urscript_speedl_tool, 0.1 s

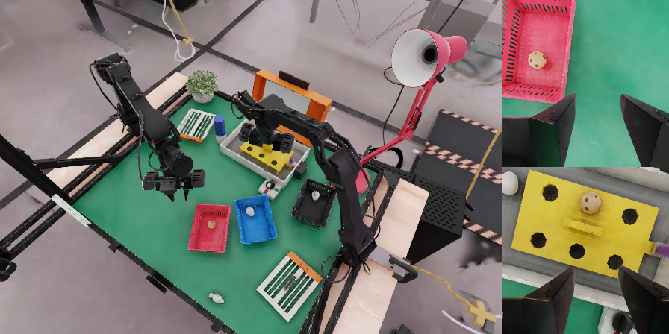R 58 800 619, 10 97 24, 95 -2 -33, 37. L -221 796 418, 5 93 -36, -100 4 -3, 37. Camera 914, 0 83 55, 100 0 0

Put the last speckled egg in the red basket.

speedl(in_tool([0.071, -0.020, 0.025, -0.06, 0.06, 0.26]), a=5) # right
rq_move(134) # right
speedl(in_tool([0.000, 0.000, 0.000, 0.00, 0.00, 0.00]), a=5) # left
rq_move(133) # left
